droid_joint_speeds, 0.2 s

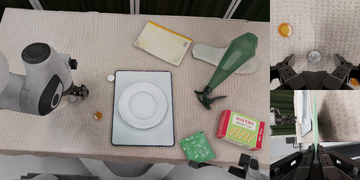R joints -53 27 -12 -165 50 114 -149, 137 -247 21, 30 89 -34, -8 -33 -94, 5. L joints -9 7 2 -164 0 171 -54, 348 211 21, 0 0 -100, 4 -100 0, 85. Camera 82 -50 825, 36 3 -93, 7 -100 0

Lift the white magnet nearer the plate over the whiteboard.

[0.06, -0.40, 0.01, -0.11, -0.18, -0.10, 0.27, 1.00, 0.00, 0.00, 0.00, 0.00, 0.00, 0.00, 0.00, 0.00]
